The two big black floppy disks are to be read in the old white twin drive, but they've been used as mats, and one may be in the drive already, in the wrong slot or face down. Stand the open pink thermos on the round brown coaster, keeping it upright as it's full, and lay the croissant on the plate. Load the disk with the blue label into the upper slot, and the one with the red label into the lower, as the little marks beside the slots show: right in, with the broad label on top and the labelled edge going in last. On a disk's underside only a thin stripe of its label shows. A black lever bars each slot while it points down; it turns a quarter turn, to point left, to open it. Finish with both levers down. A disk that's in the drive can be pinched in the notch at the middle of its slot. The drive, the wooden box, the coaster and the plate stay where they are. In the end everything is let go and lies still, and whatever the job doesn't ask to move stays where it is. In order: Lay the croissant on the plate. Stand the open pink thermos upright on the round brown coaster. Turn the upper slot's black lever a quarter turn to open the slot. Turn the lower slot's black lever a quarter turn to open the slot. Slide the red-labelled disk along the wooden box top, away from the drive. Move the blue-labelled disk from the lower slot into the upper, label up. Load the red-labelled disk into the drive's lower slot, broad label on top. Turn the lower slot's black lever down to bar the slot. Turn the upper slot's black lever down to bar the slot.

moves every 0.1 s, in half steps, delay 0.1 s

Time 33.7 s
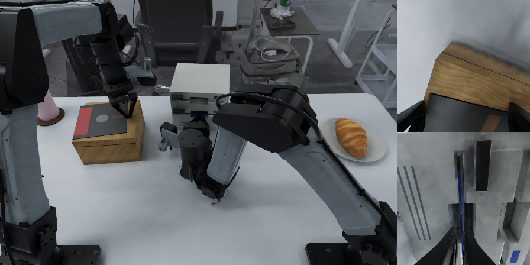C546 R501627390509501600500400501010 L448617389503600501546499411080

L457508516498476507500
L459508515498478507500
L459508512497478508500
L459508512497480508500
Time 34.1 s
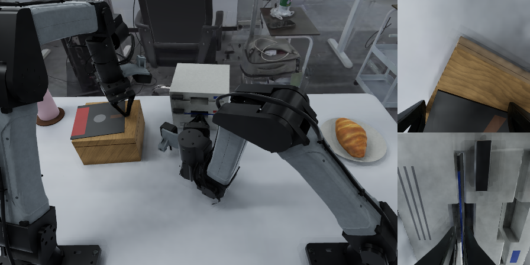C546 R501627390509501600500400501010 L446617390504600500555498416080

L457508513498480510500
L456506512500480508500
L456506512498480510500
L459506509497480508500
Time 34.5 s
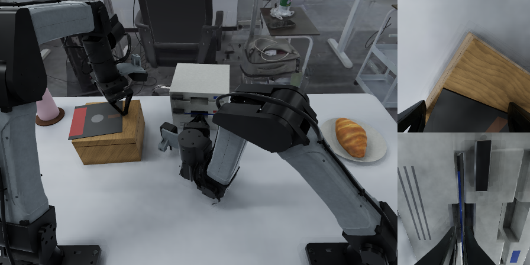C546 R501627390509501600500400501010 L443617391504600500562498422080

L460506511498482510500
L466506511500486508500
L472506508500492508500
L473506507497494508500
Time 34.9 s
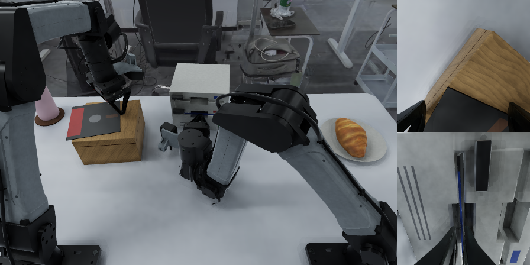C546 R501627390509501600500400501010 L441617391503600500567498426080

L473506507497496508500
L474506508498496507500
L474504508500496508500
L477506505498498507500
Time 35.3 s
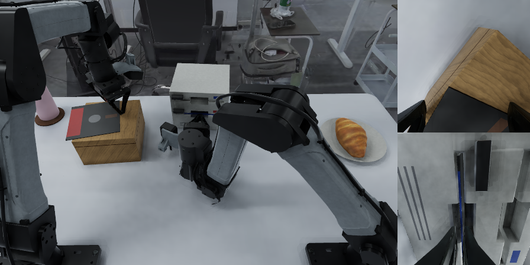C546 R501627390509501600500400501010 L440617391503600500568498426080

L480506505498498507500
L482504504498498507500
L483504502500500506500
L484506504500500506500
